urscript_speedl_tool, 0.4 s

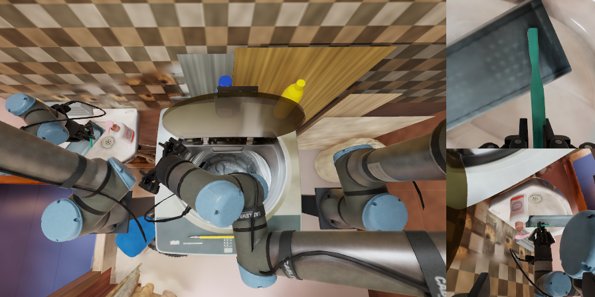R -204 509 94, -68 64 37, -49 -2 -87, 88. L -638 830 251, 3 100 -5, 85 0 53, 16. Camera 761, 1 97 24, 100 -1 0

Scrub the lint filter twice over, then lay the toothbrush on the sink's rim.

speedl(in_tool([0.000, 0.000, 0.000, 0.00, 0.00, 0.00]), a=5) # right
rq_move(0) # right
speedl(in_tool([-0.027, -0.050, -0.001, -0.01, -0.05, -0.10]), a=5) # left
rq_move(254) # left
